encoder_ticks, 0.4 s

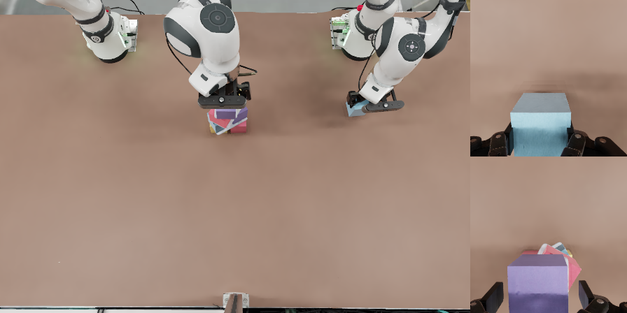R joints 37 19 16 -100 -6 119 55, 400 -22 240, 0 0 -100, 1 -100 0, 86. L joints -9 -8 -3 -167 -3 156 -15, 307 465 71, -9 0 -100, 9 -100 -1, 53. Camera 856 27 1053, -33 -2 -94, 0 100 -2
2469,2262,2228,907,1975,3404,2678,86,1946,1953,2016,145,2017,3820,1882,53

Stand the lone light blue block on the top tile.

2461,2236,2228,954,1989,3329,2659,86,1879,1825,1953,183,1963,3659,1788,13
